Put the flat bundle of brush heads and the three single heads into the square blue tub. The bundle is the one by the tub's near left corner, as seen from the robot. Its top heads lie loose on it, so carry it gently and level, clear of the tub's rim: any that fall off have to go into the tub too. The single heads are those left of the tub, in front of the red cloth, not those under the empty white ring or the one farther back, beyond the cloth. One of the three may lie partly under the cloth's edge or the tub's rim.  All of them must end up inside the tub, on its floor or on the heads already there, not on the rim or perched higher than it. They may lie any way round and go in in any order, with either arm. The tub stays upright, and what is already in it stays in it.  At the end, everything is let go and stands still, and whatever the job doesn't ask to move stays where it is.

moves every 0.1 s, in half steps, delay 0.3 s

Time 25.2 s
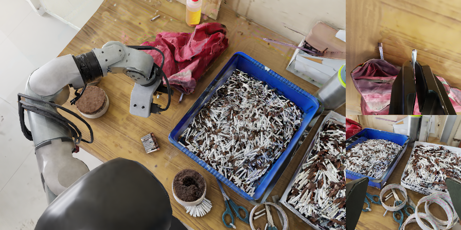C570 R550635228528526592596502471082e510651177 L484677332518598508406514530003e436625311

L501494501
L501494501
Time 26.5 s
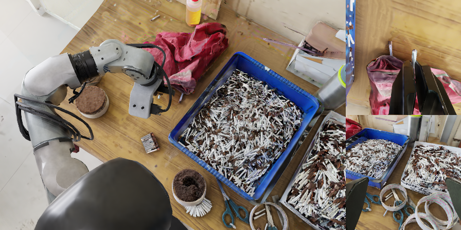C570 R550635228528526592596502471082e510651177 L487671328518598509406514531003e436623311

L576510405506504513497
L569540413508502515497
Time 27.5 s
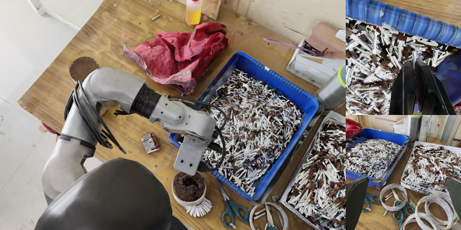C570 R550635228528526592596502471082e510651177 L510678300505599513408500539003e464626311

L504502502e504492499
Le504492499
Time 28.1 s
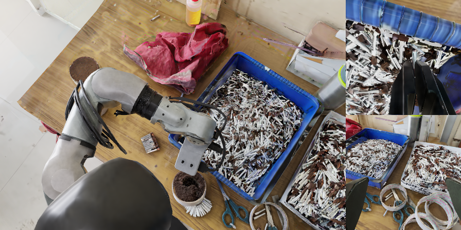C570 R550635228528526592596502471082e510651177 L510679301506599514408500539003e464626311

L499500499500500500519
L500500500500500500519
L500500500501500499514
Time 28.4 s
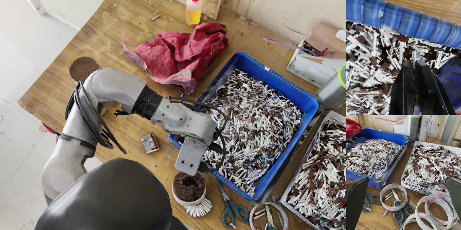C570 R550635228528526592596502471082e510651177 L510679301506599514408500539003e464626311

hold
hold
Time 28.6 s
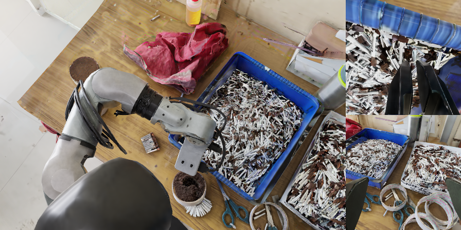C570 R550635228528526592596502471082e510651177 L510679301506599514408500539013e465626311

hold
hold
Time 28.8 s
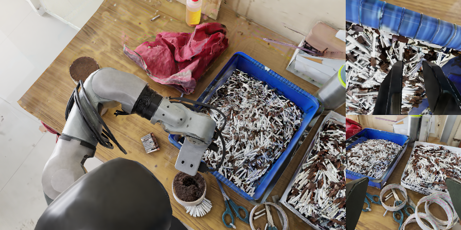C570 R550635228528526592596502471082e510651177 L510680301506599514408500539021e465626311

L500474503
L500448503
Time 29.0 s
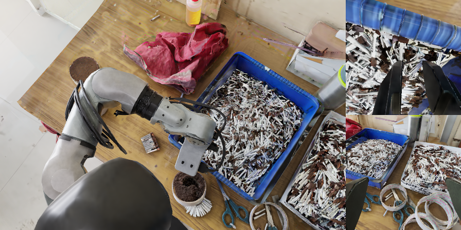C570 R550635228528526592596502471082e510651177 L510679301506599514408500539021e465626311

L485418516493498498500
L472402531485498495500
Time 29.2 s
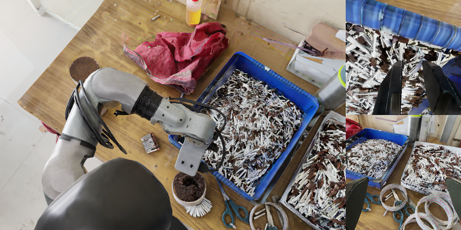C570 R550635228528526592596502471082e510651177 L511679301507599515408500539021e464625311

L447430564475496490495e413464508
L439464579469500487495e411486505
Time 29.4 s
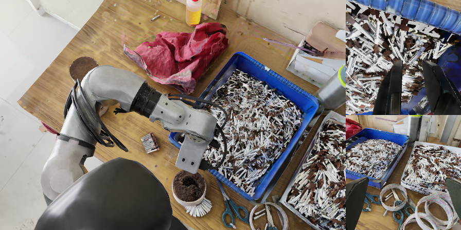C570 R550635228528526592596502471082e510651177 L511674302508598516408501538021e463623311

L433520590471498489500
L443554584471502489500
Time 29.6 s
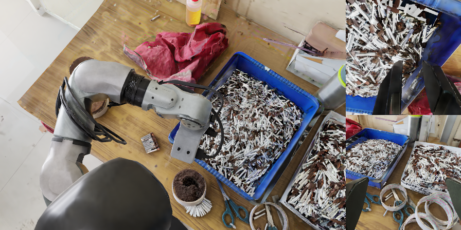C570 R550635228528526592596502471082e510651177 L507665307509599512407504536021e457619312

L465578569482502492500
L484588557493502495500
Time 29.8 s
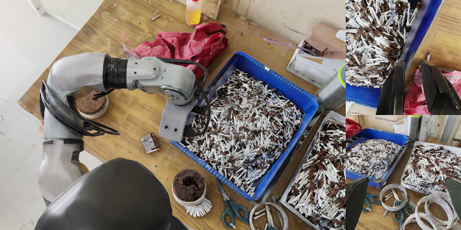C570 R550635228528526592596502471082e510651177 L501663315513599504406511533017e449618312

L500576535
L505560523
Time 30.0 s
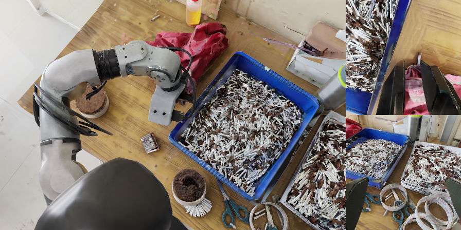C570 R550635228528526592596502471082e510651177 L497669322516599496407516532017e446621313

L504532513
L500516506
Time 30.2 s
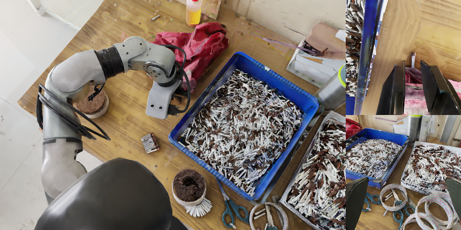C570 R550635228528526592596502471082e510651177 L496676326517598494407518532017e447625313

L497504503
L499504499
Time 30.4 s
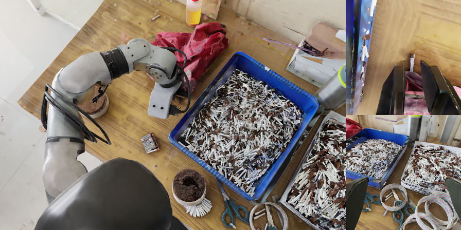C570 R550635228528526592596502471082e510651177 L496681328517598494407518533017e449627313

L499504499
L497504497
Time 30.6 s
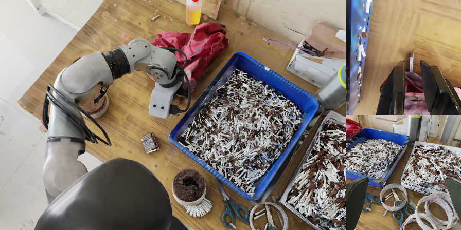C570 R550635228528526592596502471082e510651177 L497682329517598495407518533017e450627313

L497504497
hold
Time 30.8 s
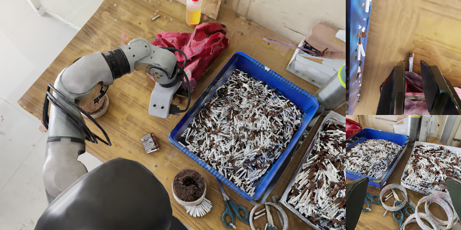C570 R550635228528526592596502471082e510651177 L496682329517598495407518533017e450627313

hold
hold
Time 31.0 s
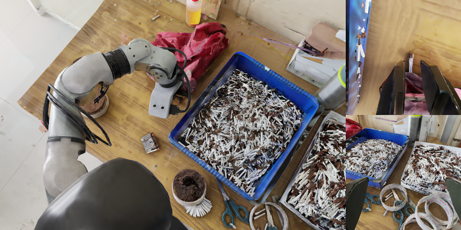C570 R550635228528526592596502471082e510651177 L496682329517598495407518532017e450627313

hold
L505510506
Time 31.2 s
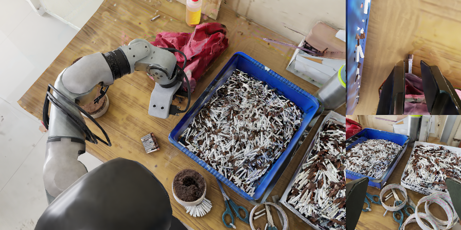C570 R550635228528526592596502471082e510651177 L496682329517598495407518532017e450628313

L511520512
L511528512
L504528513
L501522507
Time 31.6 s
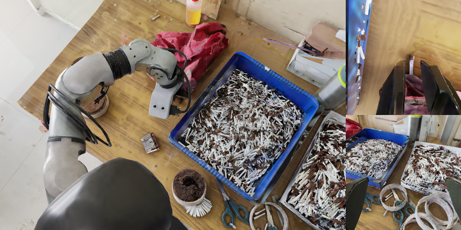C570 R550635228528526592596502471082e510651177 L497683329517598494407518532017e451628313

L501516507
L500508506503500500483
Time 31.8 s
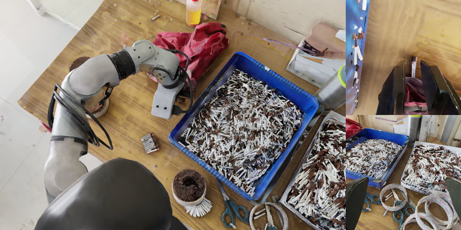C570 R550635228528526592596502471082e510651177 L498686329517598493407519532017e453630313

L500508503501500501483
L499506499501502501494
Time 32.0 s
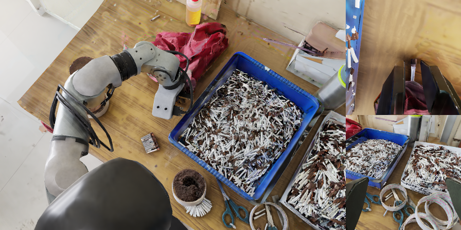C570 R550635228528526592596502471082e510651177 L498687330518598493407519532017e454630313

L499504501
L499504499
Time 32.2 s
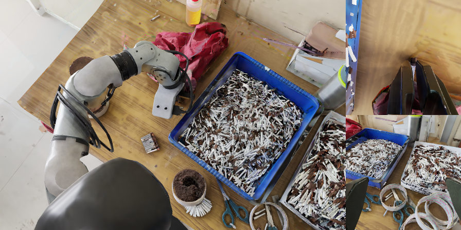C570 R550635228528526592596502471082e510651177 L498688330518598494407519532004e454631313

L499504499
L494482484
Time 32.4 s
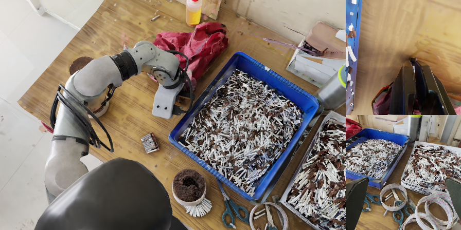C570 R550635228528526592596502471082e510651177 L498688330518598494407519532003e454631313

L486460472
L485430460
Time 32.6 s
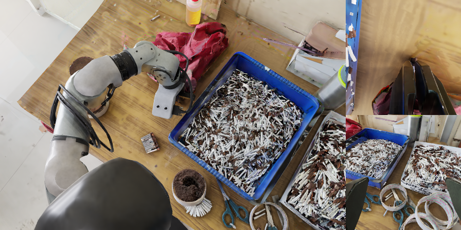C570 R550635228528526592596502471082e510651177 L498688330518598494407519532003e454631313

L494412457
L502438469
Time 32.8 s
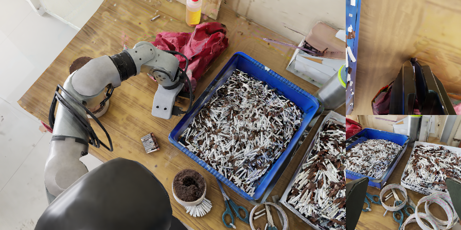C570 R550635228528526592596502471082e510651177 L497687330517598495407518532003e452630313

L501470483
L503492494
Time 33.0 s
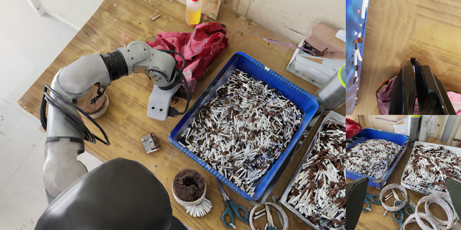C570 R550635228528526592596502471082e510651177 L495680327516599496407517532003e448626313

L504492499
L503492500
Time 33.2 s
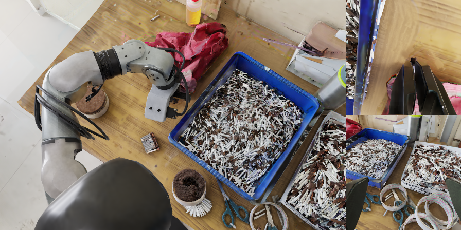C570 R550635228528526592596502471082e510651177 L495676325517598495407517533003e445624313

L504492499
L503494500
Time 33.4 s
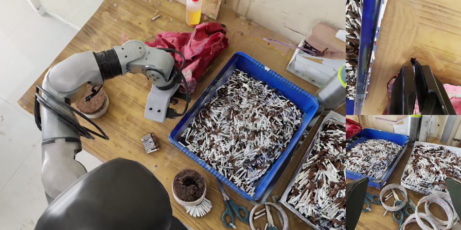C570 R550635228528526592596502471082e510651177 L495675324517598494407517533003e445624313

L501496501
hold
hold
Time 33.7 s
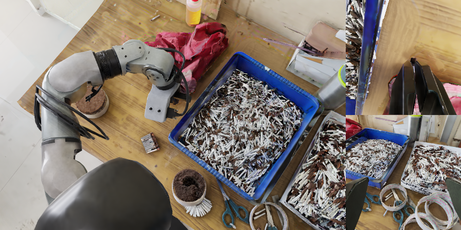C570 R550635228528526592596502471082e510651177 L495675324517598494407518533003e445624313

hold
hold
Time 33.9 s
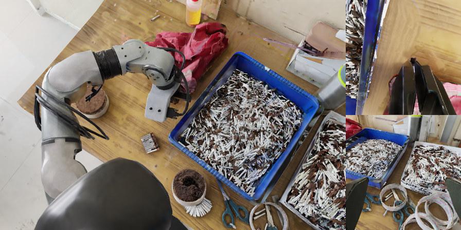C570 R550635228528526592596502471082e510651177 L495675324517598494407518533003e445624313

L508478488501504501497
L515454475506510503497
L535438444513524505497
L548436416519536507497
L556480401525542510497
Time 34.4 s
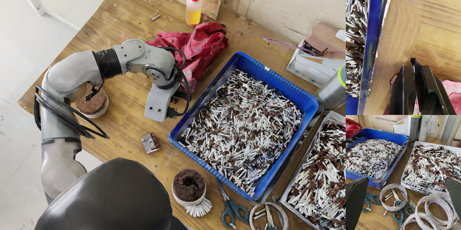C570 R550635228528526592596502471082e510651177 L496672324517598495408517534003e446623313

L555524399526542511497
L540568428524534508497
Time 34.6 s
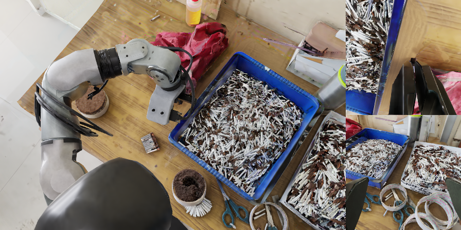C570 R550635228528526592596502471082e510651177 L500666319516599499411515542003e448620313

L526584460519524507497
L512576486513512502497
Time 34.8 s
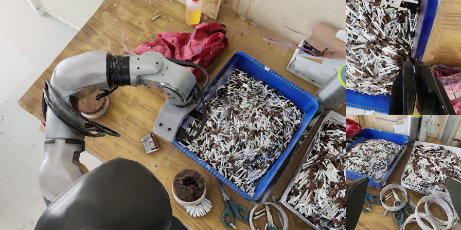C570 R550635228528526592596502471082e510651177 L505664309513599503418510556003e453619312

L507560496508506500497
L503532503e507504499
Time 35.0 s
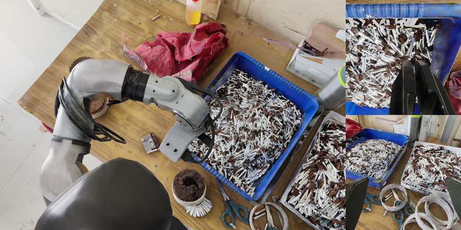C570 R550635228528526592596502471082e510651177 L509670302511599508424503565003e459621312

L501516501e504498499
L501506501
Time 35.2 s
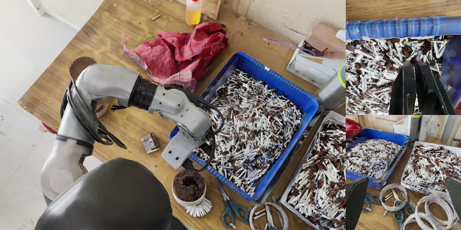C570 R550635228528526592596502471082e510651177 L510676300510599510426501567003e462623311

L500506500
L500504500
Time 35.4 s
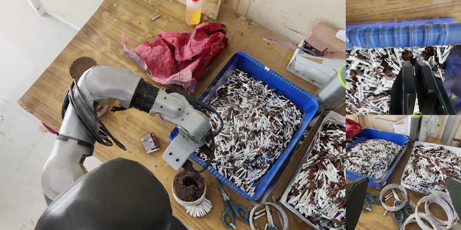C570 R550635228528526592596502471082e510651177 L510679301511599511426500568003e462624311

L500504500
hold
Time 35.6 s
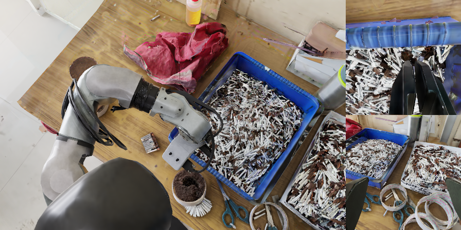C570 R550635228528526592596502471082e510651177 L510679301511599512426500568003e463624311

hold
hold
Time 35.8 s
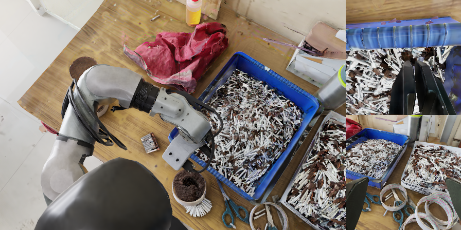C570 R550635228528526592596502471082e510651177 L510679301511599512426500568003e463624311

hold
hold
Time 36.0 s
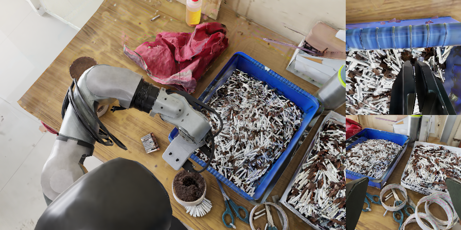C570 R550635228528526592596502471082e510651177 L510679301511599512427500568003e463624311

L500500500500500500519
L501500499500500500519
L500500500500500500514
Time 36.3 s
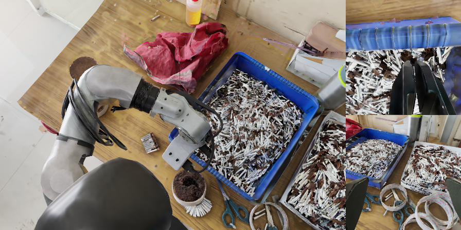C570 R550635228528526592596502471082e510651177 L510679301511599512427500568003e463624311

hold
hold
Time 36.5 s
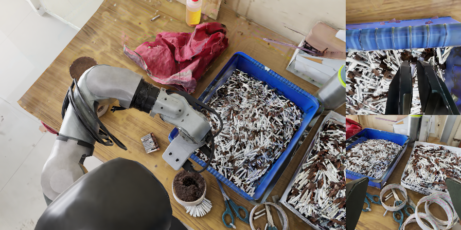C570 R550635228528526592596502471082e510651177 L510679301511599512427500568013e463624311

hold
hold
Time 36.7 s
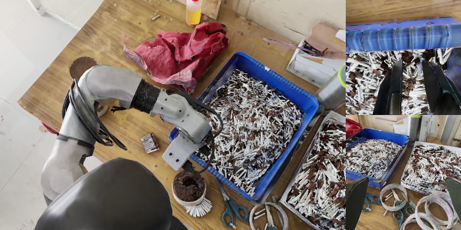C570 R550635228528526592596502471082e510651177 L510679300511599512427500568021e463624311

L499468501
L497436500
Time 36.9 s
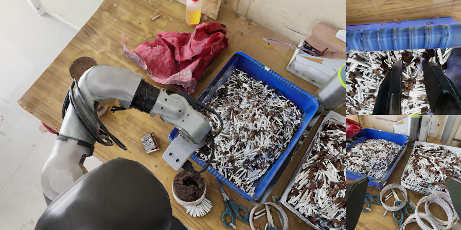C570 R550635228528526592596502471082e510651177 L510679301511599512427500568021e463624311

L461406495496520501500
L425396492494538505500
L381440491493556507540
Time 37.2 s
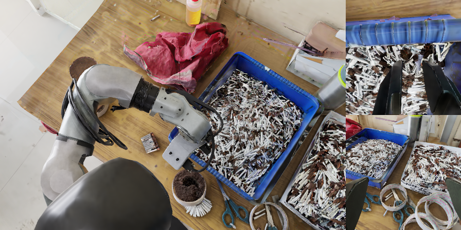C570 R550635228528526592596502471082e510651177 L510677301511599513426500567021e462622311

L362486482494568508540
L373548482495564507530
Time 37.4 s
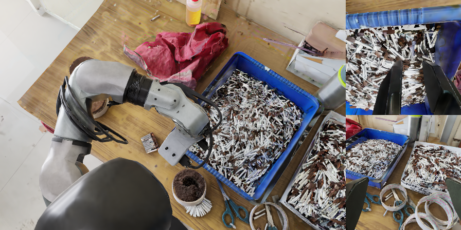C570 R550635228528526592596502471082e510651177 L506668302512599512429500570021e458618311

L400580485497558506511
L445584490498538504500
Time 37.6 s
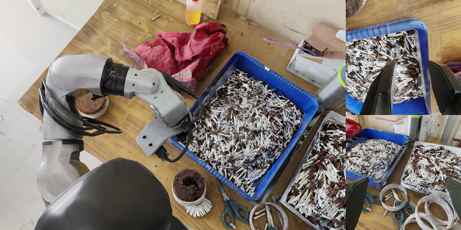C570 R550635228528526592596502471082e510651177 L496663302512599508440500580045e448616311

L476568497503520500500
L497538500504508499500
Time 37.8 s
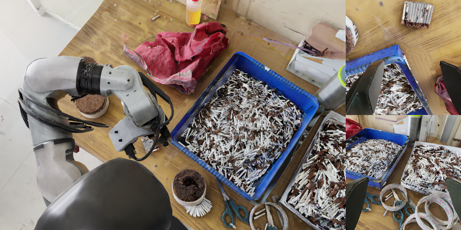C570 R550635228528526592596502471082e510651177 L484667301511599504455501589064e438617311

L501518501
L501504499
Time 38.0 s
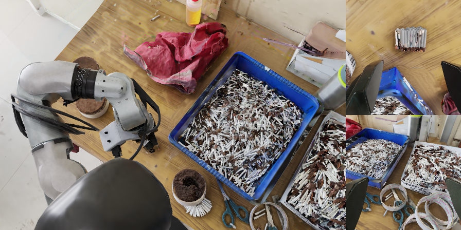C570 R550635228528526592596502471082e510651177 L480675301510600502464501593065e435620310

L499502496
L499502496
